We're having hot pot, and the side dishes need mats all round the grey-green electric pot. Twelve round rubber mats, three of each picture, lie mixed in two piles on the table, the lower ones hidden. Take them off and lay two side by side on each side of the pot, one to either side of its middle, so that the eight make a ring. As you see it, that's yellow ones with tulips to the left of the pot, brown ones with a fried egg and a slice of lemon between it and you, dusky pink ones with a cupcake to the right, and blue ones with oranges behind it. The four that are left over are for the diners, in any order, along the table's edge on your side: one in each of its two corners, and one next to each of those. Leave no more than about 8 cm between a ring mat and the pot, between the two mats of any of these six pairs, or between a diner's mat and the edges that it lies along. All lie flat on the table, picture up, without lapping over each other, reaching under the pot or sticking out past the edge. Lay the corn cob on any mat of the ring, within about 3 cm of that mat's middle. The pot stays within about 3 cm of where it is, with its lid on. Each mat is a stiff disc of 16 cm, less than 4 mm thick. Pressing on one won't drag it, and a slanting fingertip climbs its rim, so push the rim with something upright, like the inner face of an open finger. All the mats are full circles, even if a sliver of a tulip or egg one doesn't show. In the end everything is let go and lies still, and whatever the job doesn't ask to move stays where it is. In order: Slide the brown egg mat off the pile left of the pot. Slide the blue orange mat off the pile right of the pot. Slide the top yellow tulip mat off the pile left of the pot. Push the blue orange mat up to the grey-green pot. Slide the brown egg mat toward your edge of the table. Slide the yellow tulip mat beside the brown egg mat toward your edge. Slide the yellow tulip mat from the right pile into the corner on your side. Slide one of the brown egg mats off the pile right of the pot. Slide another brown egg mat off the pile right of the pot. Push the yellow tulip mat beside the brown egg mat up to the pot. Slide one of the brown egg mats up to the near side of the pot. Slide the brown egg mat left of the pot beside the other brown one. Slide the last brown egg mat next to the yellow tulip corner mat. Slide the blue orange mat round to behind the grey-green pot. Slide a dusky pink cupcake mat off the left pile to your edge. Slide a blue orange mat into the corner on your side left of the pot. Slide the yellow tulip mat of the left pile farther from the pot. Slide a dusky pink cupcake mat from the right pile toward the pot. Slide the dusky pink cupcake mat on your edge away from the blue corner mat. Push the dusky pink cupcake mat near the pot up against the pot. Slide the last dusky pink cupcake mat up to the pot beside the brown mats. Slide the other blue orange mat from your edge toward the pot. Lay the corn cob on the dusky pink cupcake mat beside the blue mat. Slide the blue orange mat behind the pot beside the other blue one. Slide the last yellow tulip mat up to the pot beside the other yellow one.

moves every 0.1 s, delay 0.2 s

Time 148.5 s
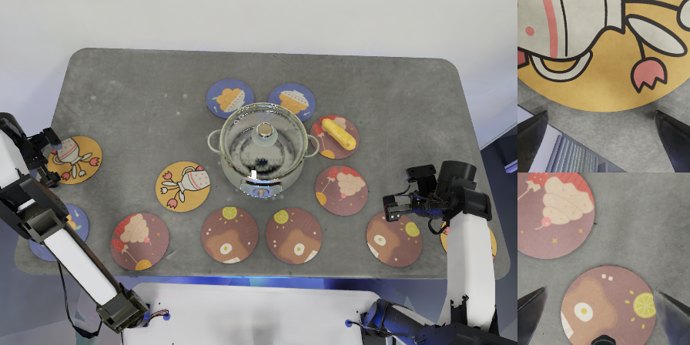C567 R596702315493594533598501518088 L352736345494600495565501424088

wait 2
L506501504
L511501509
L517501515499504499500
L521501519500508499500
L529501521501511498500
L536501523502512497500
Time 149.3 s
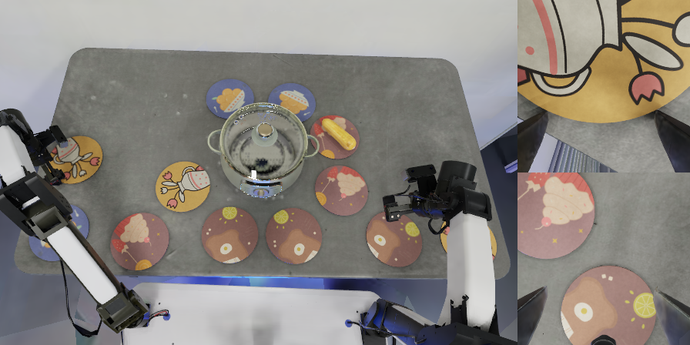C567 R596702315493594533598501518088 L355736347492599493562500422088

L533502521502510496500
L534502518502508496500
L537501517502506496500
L537502517502505496500
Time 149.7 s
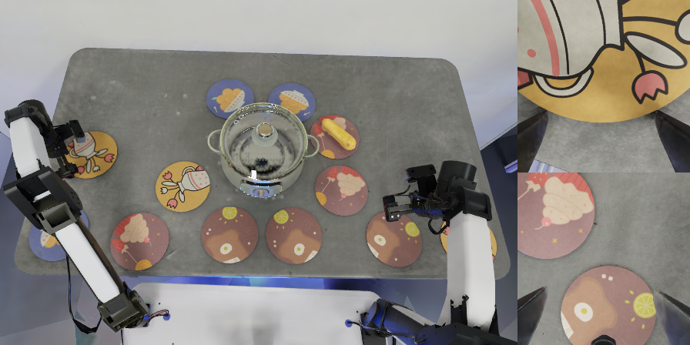C567 R596702315493594533598501518088 L364736353489599494552500415088

L541502517502504495500
L541502515502503496500
L540502514502502495500
L543502515502501495500
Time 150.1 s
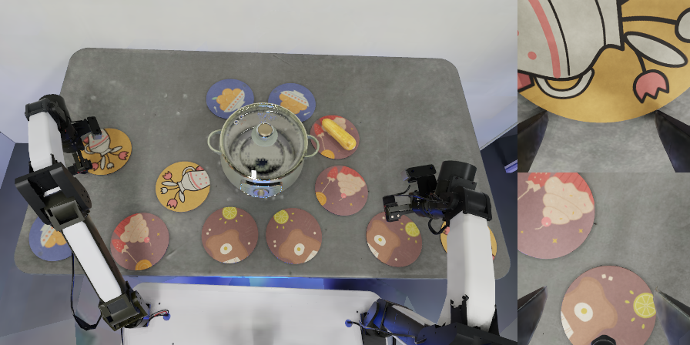C567 R596702315493594533598501518088 L374736357488599494546500411088

L544502514502500495500
L542502513502500494500
L542502513502500495500
L543502513502500495500
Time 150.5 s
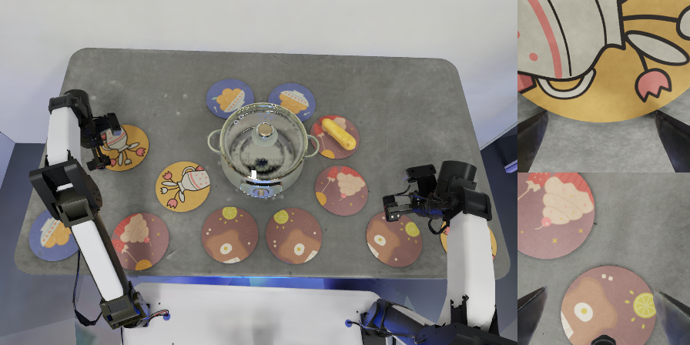C567 R596702315493594533598501518088 L387736361488599494544500410088

L543502514502501494500
L544502514502501494500
L540502513502500495500
L536502511501500496500
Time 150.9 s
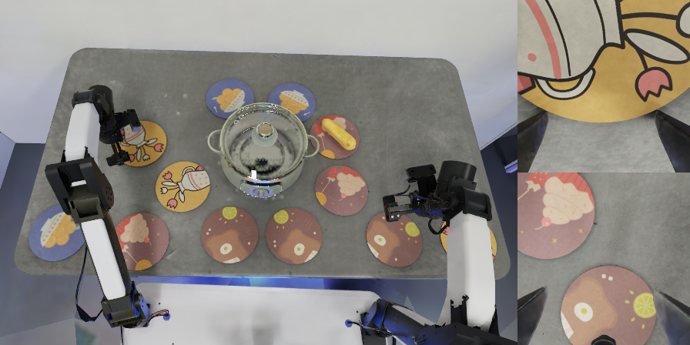C567 R596702315493594533598501518088 L400736365489599495543500410088

L539502512502501495500
L541502512502501494500
L538502511502501493500
L538502511502501493500
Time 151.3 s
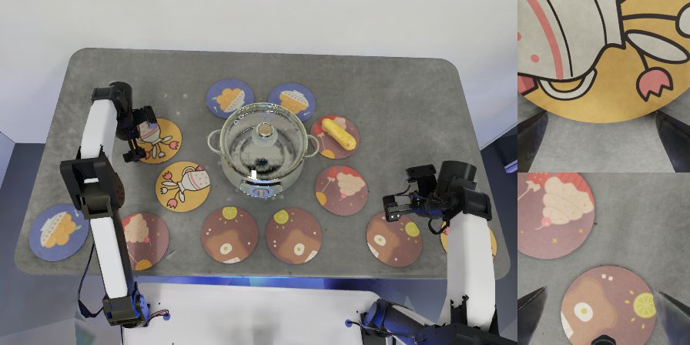C567 R596702315493594533598501518088 L412737368490599496541500409088

L541502512503501492500
L541501511503501493500
L539501510502501493500
L528501508502501494500
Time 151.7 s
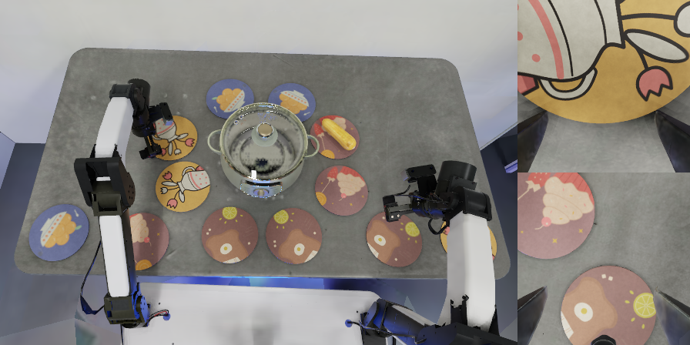C567 R596702315493594533598501518088 L424737371494600497539500408088

L521501505501500495500
L515501504501500496500
L512501503501500496500
L506493500501500497500
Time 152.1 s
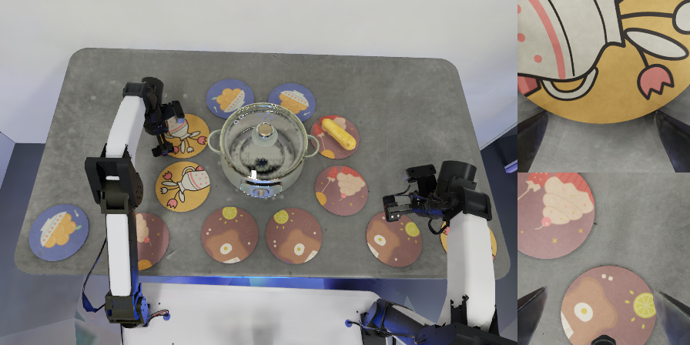C567 R596702315493594533598501518088 L432737373497600499538500407088

L503485499501500497500
L496473497501500497500
L489463495502500498500
L490472497
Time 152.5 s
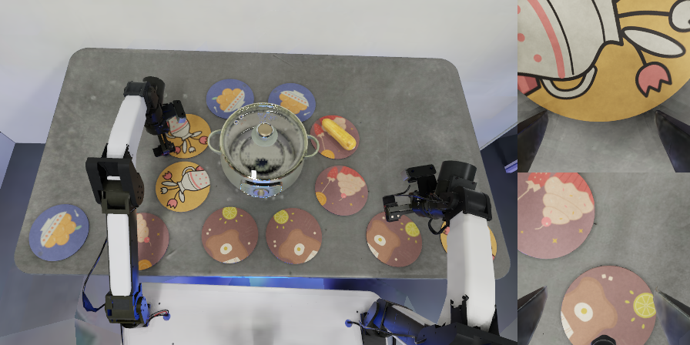C567 R596702315493594533598501518088 L432735373498600498538499407088

L496484500
L501493502
L502494502
L502495502
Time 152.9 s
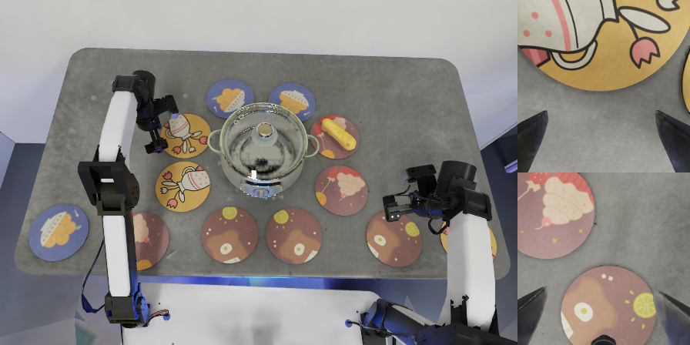C567 R596702315493594533598501518088 L429728372499600498538499407088

L502495503
L501495502
L501495502
L501497502
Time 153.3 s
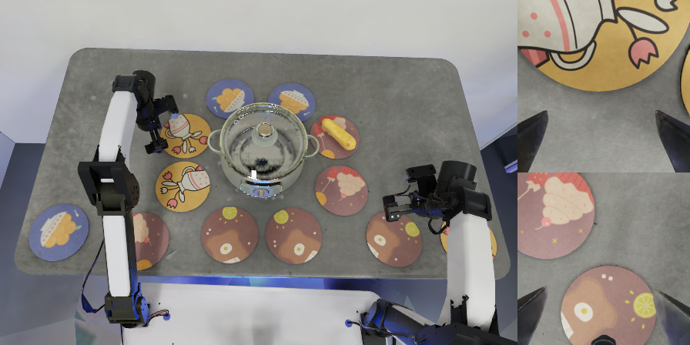C567 R596702315493594533598501518088 L430728371499600498538499407088

hold
hold
L500495492
L501491483
L501486475
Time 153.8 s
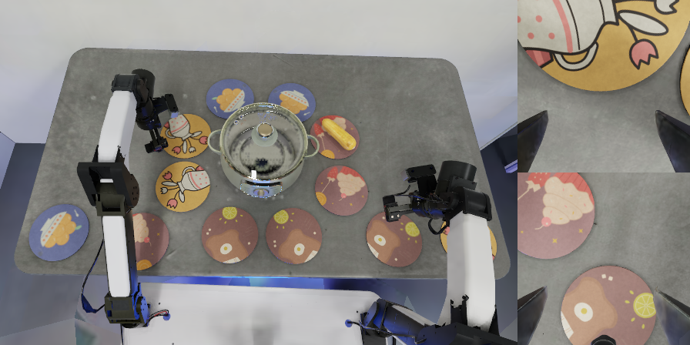C567 R596702315493594533598501518088 L430727371499600499538500407088

L501484471
L501490480
L501490480500500499500
L502489472
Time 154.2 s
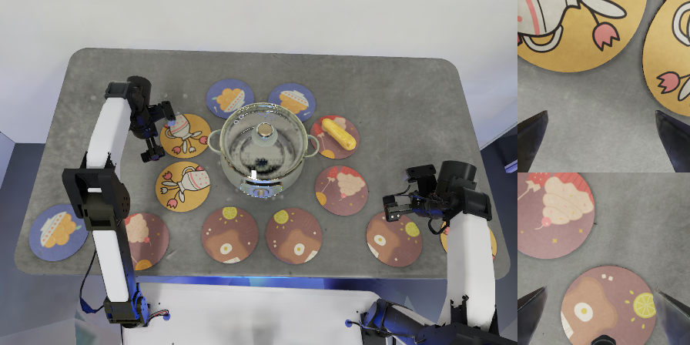C567 R596702315493594533598501518088 L430721362499600500538500407088

L502485469
L501483470
L501485468
L501486469
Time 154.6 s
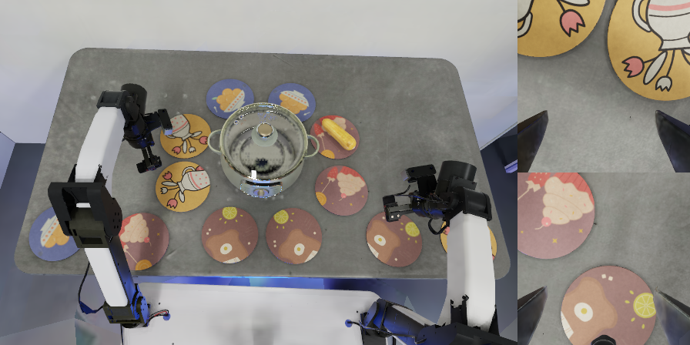C567 R596702315493594533598501518088 L430716351500600499538499407088

L501485469
L501486468
L502487470
L501493482
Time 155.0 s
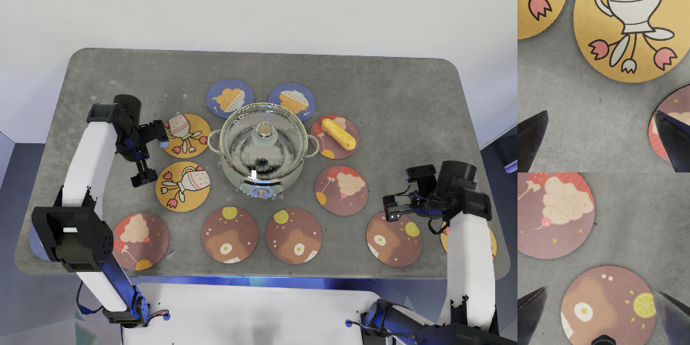C567 R596702315493594533598501518088 L430710340500600500538500407088

L501495485
L501495484498500500500
L501493484
L500495486
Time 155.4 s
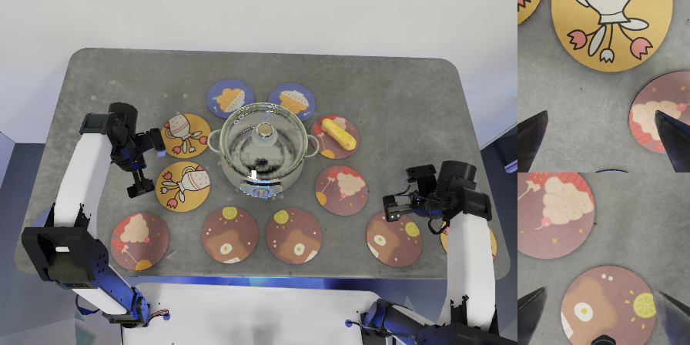C567 R596702315493594533598501518088 L430706332500600500538500407088

L500496489
L500497490
L500497490
L500497491
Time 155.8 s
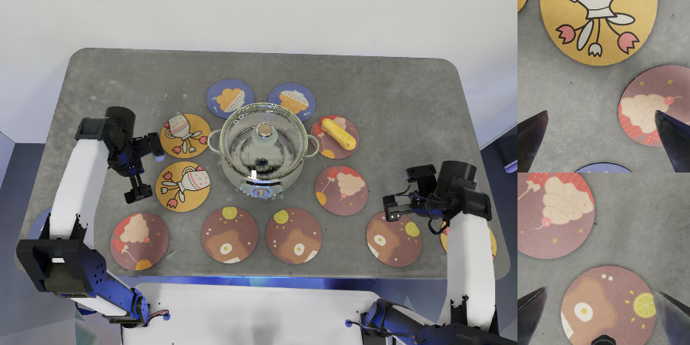C567 R596702315493594533598501518088 L430704328500600500538500407088

L500497491
L500498491
L500499494
L500500496
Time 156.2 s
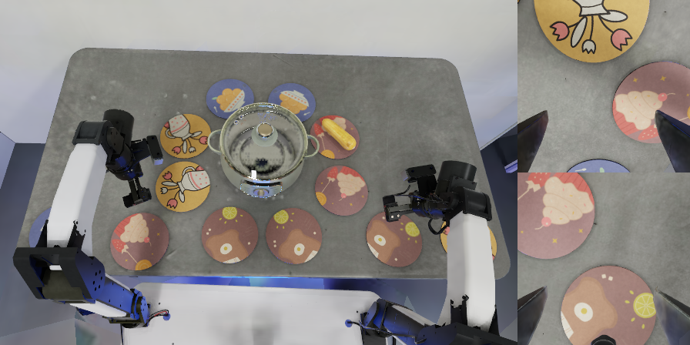C567 R596702315493594533598501518088 L430703326500600500538500407088

L500500497
L500500498
L500500498
L500500498
